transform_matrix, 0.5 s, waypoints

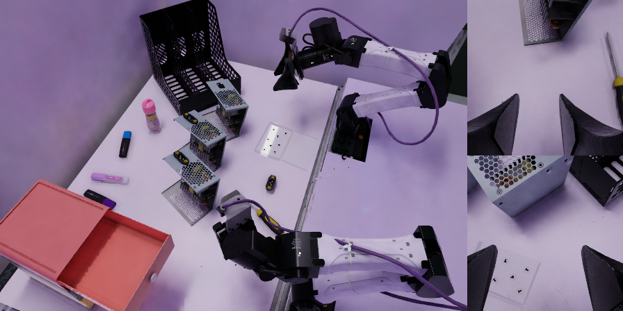R 266 -278 188, 87 28 -40, 24 -96 -13, 82. L 231 259 161, 74 -53 -42, -58 -82 0, 38. Camera 84 595 942, 21 -57 -80, -94 -35 0
right matrix: 0.423 0.245 0.873 0.266 -0.018 -0.960 0.278 -0.278 0.906 -0.133 -0.402 0.188; gripper: 0.082
left matrix: 0.345 -0.577 0.740 0.231 -0.240 -0.817 -0.525 0.259 0.907 0.004 -0.420 0.161; gripper: 0.038

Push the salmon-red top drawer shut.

right matrix: 0.422 0.245 0.873 0.266 -0.018 -0.960 0.278 -0.277 0.906 -0.133 -0.401 0.188
left matrix: 0.159 -0.056 0.986 0.273 -0.023 -0.998 -0.053 0.437 0.987 -0.014 -0.160 0.210
